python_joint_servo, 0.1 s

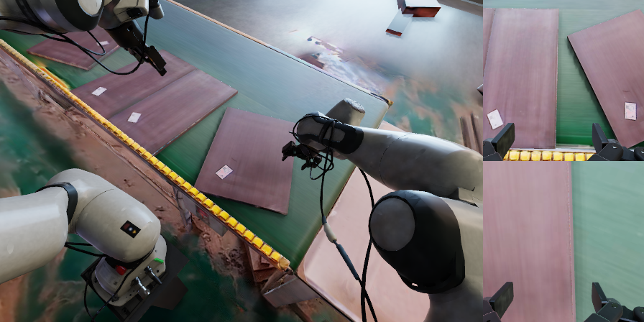R joints 16 42 15 -90 6 132 2, 596 84 59, -10 23 -97, 34 -91 -25, 89. L joints 7 -41 29 -141 7 123 29, 365 558 382, 40 0 -92, 0 -100 0, 89. Camera -3 1 788, 52 28 -81, 59 -80 10
right.servo_j([0.286, 0.735, 0.261, -1.565, 0.106, 2.296, 0.040])
right.gripper.move(0.089)
left.servo_j([0.124, -0.712, 0.512, -2.457, 0.126, 2.153, 0.513])
left.gripper.move(0.089)

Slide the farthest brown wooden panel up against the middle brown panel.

right.servo_j([0.288, 0.736, 0.262, -1.571, 0.102, 2.303, 0.038])
left.servo_j([0.124, -0.715, 0.512, -2.460, 0.126, 2.154, 0.512])
